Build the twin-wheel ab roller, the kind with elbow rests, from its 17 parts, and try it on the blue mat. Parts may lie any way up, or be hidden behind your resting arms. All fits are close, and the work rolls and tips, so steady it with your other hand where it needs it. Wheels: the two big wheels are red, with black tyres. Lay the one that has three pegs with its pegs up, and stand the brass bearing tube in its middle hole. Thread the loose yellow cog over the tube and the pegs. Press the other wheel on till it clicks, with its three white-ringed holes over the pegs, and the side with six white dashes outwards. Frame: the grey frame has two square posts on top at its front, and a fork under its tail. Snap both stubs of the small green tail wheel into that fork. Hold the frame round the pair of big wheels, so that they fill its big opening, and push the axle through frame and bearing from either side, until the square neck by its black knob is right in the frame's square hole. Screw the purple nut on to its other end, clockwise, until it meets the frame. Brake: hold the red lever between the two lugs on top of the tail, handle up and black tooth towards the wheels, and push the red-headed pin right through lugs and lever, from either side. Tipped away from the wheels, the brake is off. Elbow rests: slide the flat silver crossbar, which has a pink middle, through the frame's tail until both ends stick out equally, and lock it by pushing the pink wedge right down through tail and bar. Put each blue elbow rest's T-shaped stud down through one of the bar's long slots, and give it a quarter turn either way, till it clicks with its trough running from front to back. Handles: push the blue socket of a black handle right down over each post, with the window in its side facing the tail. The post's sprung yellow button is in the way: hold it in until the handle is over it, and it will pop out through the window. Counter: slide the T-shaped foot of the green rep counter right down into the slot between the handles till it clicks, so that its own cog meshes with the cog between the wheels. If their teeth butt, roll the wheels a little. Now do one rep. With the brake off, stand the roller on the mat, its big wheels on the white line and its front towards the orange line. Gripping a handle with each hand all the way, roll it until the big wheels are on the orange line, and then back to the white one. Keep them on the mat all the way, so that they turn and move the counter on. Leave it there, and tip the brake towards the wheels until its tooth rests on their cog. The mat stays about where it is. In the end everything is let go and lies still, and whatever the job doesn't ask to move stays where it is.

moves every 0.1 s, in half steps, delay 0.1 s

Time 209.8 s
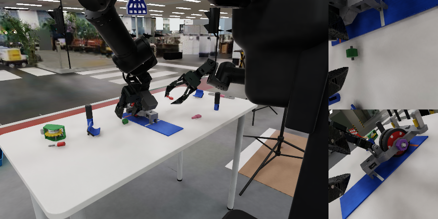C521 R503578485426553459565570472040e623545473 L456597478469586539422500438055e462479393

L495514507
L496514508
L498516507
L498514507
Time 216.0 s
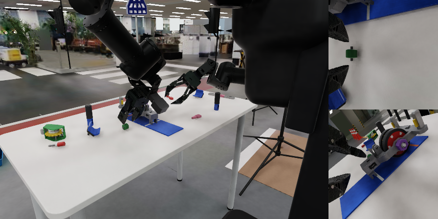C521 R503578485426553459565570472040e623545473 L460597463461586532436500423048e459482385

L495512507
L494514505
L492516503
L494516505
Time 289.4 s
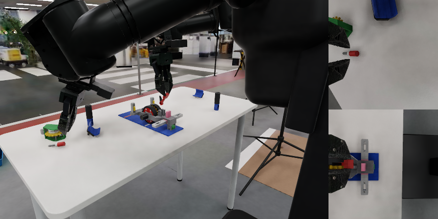C521 R501568470512599490433501426017e569490508 L410591426467594502500502400024e465510349

R498512488497500500490 L495512504497500505500
R498510491 L496512501
R498506494e492492496 L498506501
R498502497e492490496
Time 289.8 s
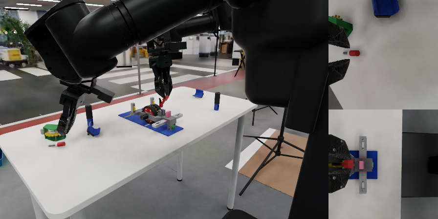C521 R501570468513598488433500426017e568491507 L409593426464593500500500400024e465511351

R497498502
R497498500
R497498500
R497498500
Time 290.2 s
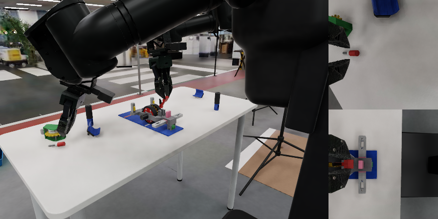C521 R501571468513598488433500426017e568490507 L409593426464593500500500400024e465511351

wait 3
L496516501
L491528502
L493530498
L496518498
L496514498
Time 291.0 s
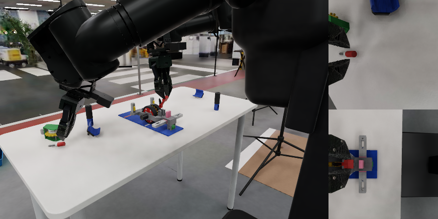C521 R501570468513599488433500426017e567490507 L408598427464593500500500400024e466512353

L494516499
L494516499
L494514499
L494514499
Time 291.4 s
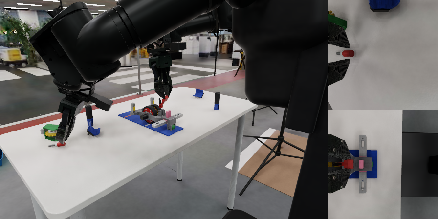C521 R501570468513599488433500426017e567490507 L407601427464593500500500400024e466513354

L494514499
L497510500
L500504500500502500476
L500500500500502500476
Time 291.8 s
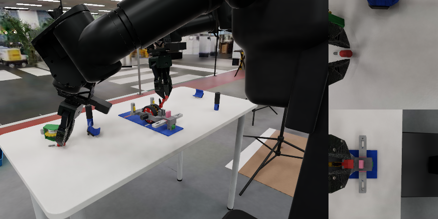C521 R501570468513599488433500426018e567490507 L406603427464593500500500400020e466514355

L499500498500500500484
L499500498500500500486
L499500498500500500486
L499500498500500500486
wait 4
L507460502503504500490
L511420504506510498490
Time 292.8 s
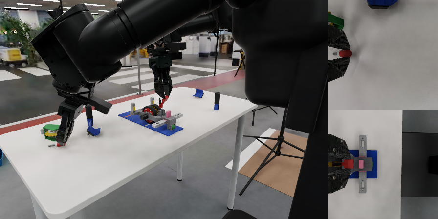C521 R501570468513599488433500426018e567490507 L406602427464593500499500400014e466513354

L531424516512518498490
L550448524514524502490
L562476520512522498490
L562486517512522498490
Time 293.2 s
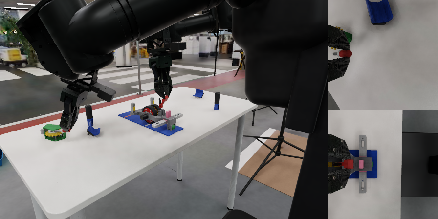C521 R501570468513599488433500426018e567490507 L413590430466593512486507401014e465508345

L567488520516524500490
L565492517513522500490
L565496517511520501490
L569496522514522502490
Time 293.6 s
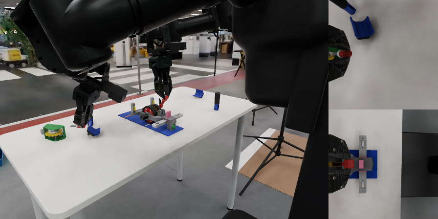C521 R501570468513599488433500426018e567490507 L425587434468591526471517406014e467505337

L568500518511522501490
L566502516511520501490
L573502521514522502490
L569504516512522503490
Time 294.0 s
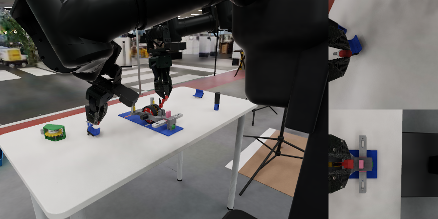C521 R501570468513599488433500426018e567490507 L438586439472587540457525414014e468504333

L541506506492552522490
L514504499475582543490
L495494504473592550490
L495492507473592550490
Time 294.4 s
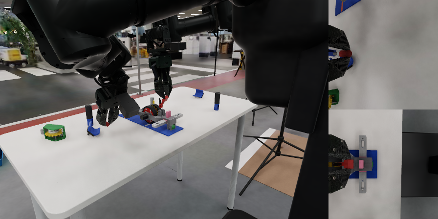C521 R501570468513599488433500426018e567490507 L445588439474586545420506441014e467502333

L501492507473594550490
L507494509473590547490
L508496507484554528490
L512498506486550524490
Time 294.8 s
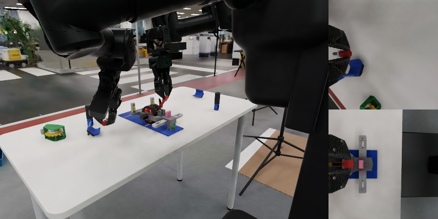C521 R501570468513599488433500426018e567490507 L444587439473585545405469501014e465499337

L505498503486542521490
L510500500484550525490
L505498503487544523490
L539504507499530511490
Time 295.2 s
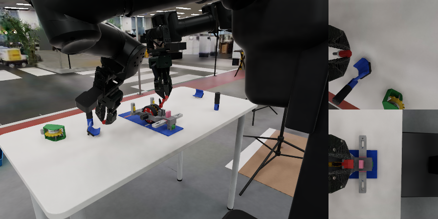C521 R501570468513599488433500426018e567490507 L444586440473585545418455535014e464497337

L564500523512524506490
L559502517512518503490e511510481
L562506514511518501490e512512483
L569504522514520504490
